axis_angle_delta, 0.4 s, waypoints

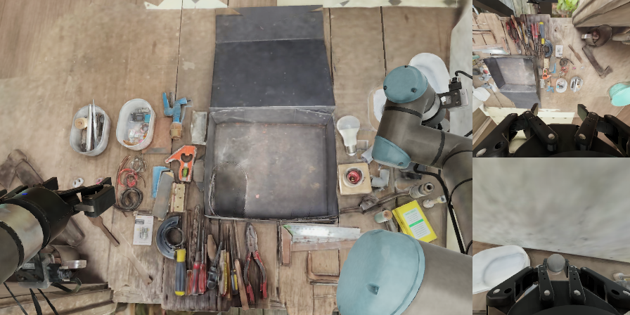R 605 -432 73, 0 -56 -83, -100 -1 1, 39. L 380 307 438, 50 1 -86, -1 100 0, 87. Camera 276 -3 1029, 24 9 -97, 3 -100 -9

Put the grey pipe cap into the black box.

right position: 0.5 17.0 4.0; rotation: -0.93 -0.04 0.38 0.5; gripper: 2.1
